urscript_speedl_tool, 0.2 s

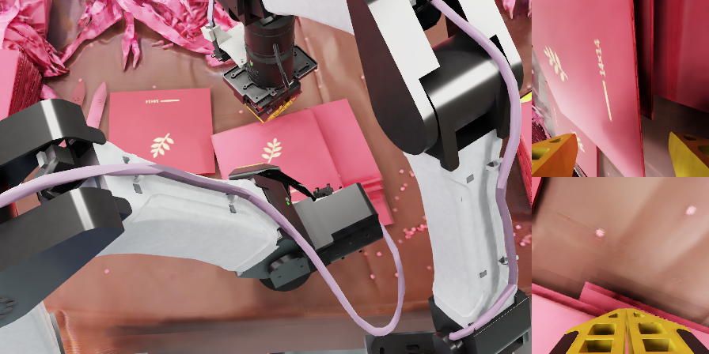R -1 685 471, 0 100 -1, 77 0 64, 0. L -21 689 329, -17 72 67, 13 69 -71, 60. Camera 724, -1 88 47, 100 1 0

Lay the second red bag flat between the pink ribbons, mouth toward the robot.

speedl(in_tool([0.000, 0.000, 0.000, 0.00, 0.00, 0.00]), a=5) # right
rq_move(255) # right
speedl(in_tool([0.004, -0.092, -0.052, 0.12, 0.04, -0.05]), a=5) # left
rq_move(92) # left
